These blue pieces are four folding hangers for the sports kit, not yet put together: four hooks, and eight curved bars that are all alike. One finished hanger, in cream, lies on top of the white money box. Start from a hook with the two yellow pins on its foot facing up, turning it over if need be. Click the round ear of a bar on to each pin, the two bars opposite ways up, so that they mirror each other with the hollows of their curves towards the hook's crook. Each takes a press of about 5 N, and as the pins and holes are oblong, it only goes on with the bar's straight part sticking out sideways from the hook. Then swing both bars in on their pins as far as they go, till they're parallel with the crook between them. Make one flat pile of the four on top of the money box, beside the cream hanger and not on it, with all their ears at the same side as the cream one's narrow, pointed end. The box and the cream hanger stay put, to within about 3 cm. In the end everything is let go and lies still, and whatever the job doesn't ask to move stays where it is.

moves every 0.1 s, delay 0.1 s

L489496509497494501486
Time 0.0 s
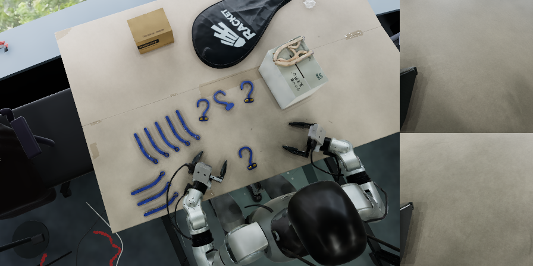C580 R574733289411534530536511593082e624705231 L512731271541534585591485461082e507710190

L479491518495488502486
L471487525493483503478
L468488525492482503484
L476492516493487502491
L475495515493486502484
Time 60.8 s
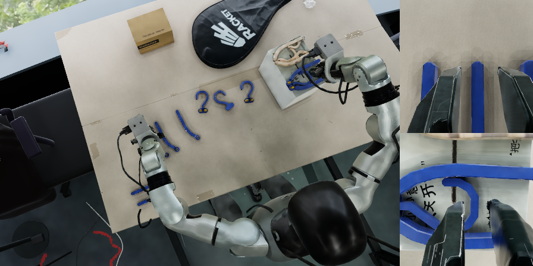C580 R584692331479590538588500548016e606651279 L453726293470579554588500548024e483679231

hold
hold
hold
R495496494505495502510 L500511500
R490493488511489504510 L500521500
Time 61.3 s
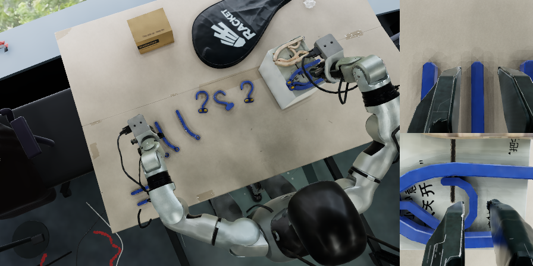C580 R584691331480590538588499548017e607651278 L453727294470579554588500548024e483679231

R482491483515484507506 L500525500
R475491481516481506500 L497521498
R477491481517482506500 L498514499
R477490481517482507500 L498509498
R478491481517482507500 L499505497499500500488
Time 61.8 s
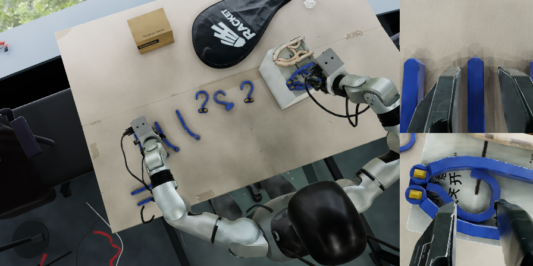C580 R580689324466579551576492564025e620653270 L453734294470579554588500548024e484683232

R479492481517482506500 L499504497499500500488
R480492482518482506500 L499503497499500500481
R480492482518482506500 L499503498499499500487
R481493482518482506500 L500502498499499500491
R481494481518482505500 L500500498499499500491
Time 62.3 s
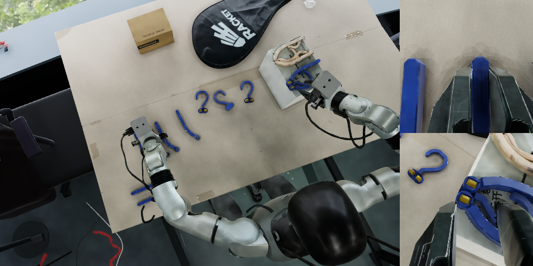C580 R572686316446562557559480578025e628654260 L453735294470579554588500548010e484683232

R483496481517483505500 L501488498499500499491
R482497480517483505500 L501476498
R483498480517483506500 L514472500502504492491
R483499480517483506500 L528476503504507486491
R484500480517482506500 L539482504504510481491
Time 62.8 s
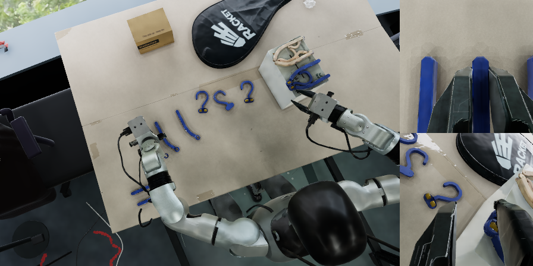C580 R566685308428543554541463583025e631654253 L454729292473580553588498547010e483679231

R485500480517483505500 L542481505504511479491
R486500479516483505500 L542480504505512478491
R486501478516484505500 L541481503505511479491
R485504478516483505500 L541481503505511479491e500501500
R486505479516484505500 L542480504505511479491e501503502
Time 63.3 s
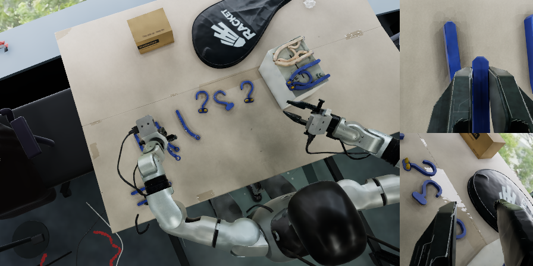C580 R559685300413524543523444579025e631655254 L469723293505581558590471533010e482676229

R487505479515484506500 L540479503505511479491
R488505479515484506500 L537481501504511480491
R489507479515484505500 L538482501504511479491
R489508478516484505500 L539482502504511479491
R489508479515484505500 L539482501504511479491
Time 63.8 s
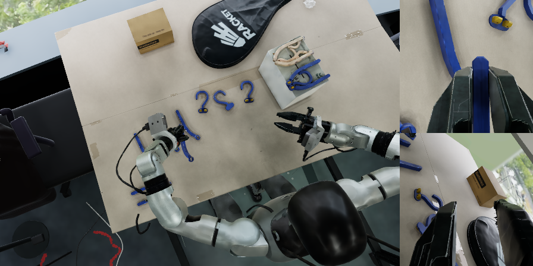C580 R552687292403509523510426567025e628659262 L486716293538572558581443517010e482677230

R488508479515484505500 L539482502504511479491
R489509479515485505500 L539482501504511479491
R489510479515485505500e494520513 L539483501504511480491
R489509480516485505500e494521511 L538484500504510480491
R488507481516484506500 L539483500504511479491
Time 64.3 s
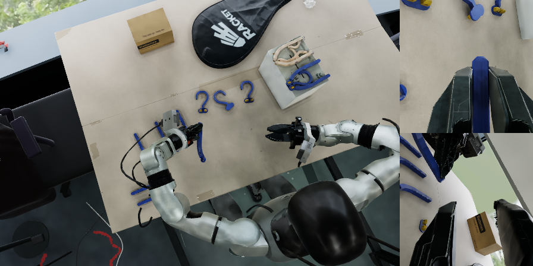C580 R547692282400500500500413549025e624666270 L502711293565555553563422503010e483679233

R487504481518484507500 L540482500504511478491
R489510481516485506500 L538482500504511478491
R490512480516485505500 L537484499504510479491
R490513481516485505500 L537485499504511479491
R490513482516485505500 L536485499504510479491
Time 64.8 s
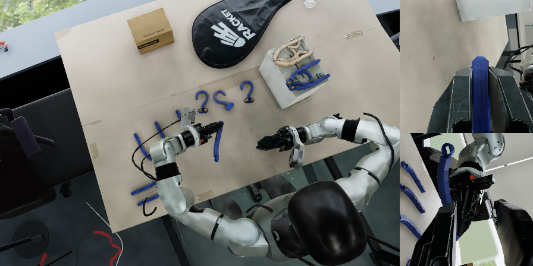C580 R540696274404495474499403525025e619674275 L518706293585530543537407492010e486683237

R489513481515485505500 L538482500505511478491
R493508488510490504500 L523489500503506486491
R498502495504496502500 L521491500502506488491
R501498500 L520490500502506488491
R501496500 L523490499503507487491
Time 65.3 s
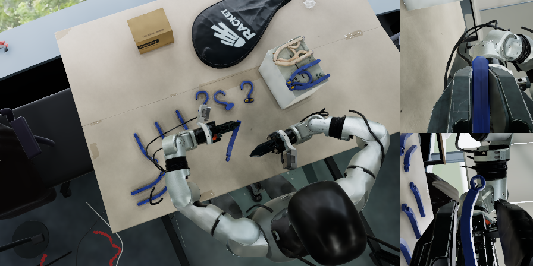C580 R537701268409497458500400508025e614678279 L531702293594507532512402485010e490687241

R501496500 L514492500502504491491
R500496500 L511492500502503492491
R500497499 L511494500501504492491
R500498499 L512493500502504492491
L511494500502503494491
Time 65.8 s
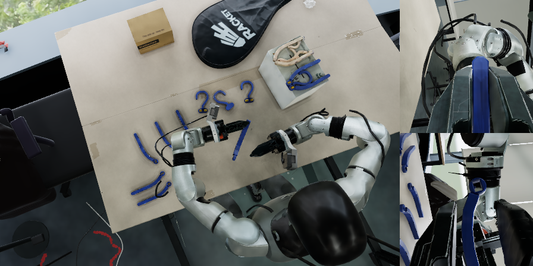C580 R537700268410496458501400508025e614678279 L537700293596495526499401483010e493689244

L510492500502503494491
L511492499502503493491
L510493499502503493491
L508493500502502495491
L505495500501502497491
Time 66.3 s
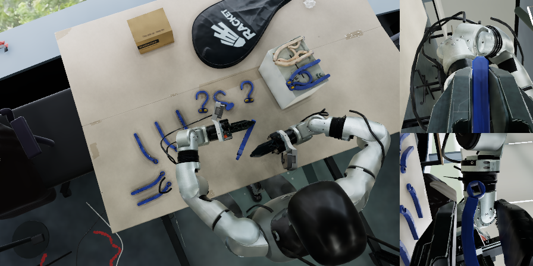C580 R537700268409495458501400509025e614678278 L540699293597488523492402482010e495690245

L502496500
L502496500
L503495500
L503494500
L502495500
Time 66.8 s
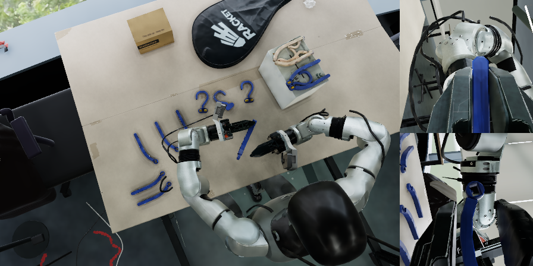C580 R537700268409495458501400509025e614678278 L541699293597487522491402482010e495691246

L502495500
L501496499
L501498499
hold
hold
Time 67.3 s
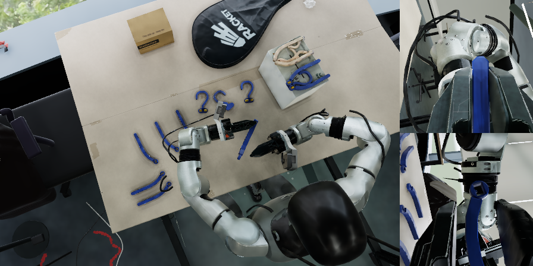C580 R537700268409495458501400509025e614678278 L542698293597486521489402481010e495690246

hold
R495500503
R491501506
R489501507
R493500504
R494500503
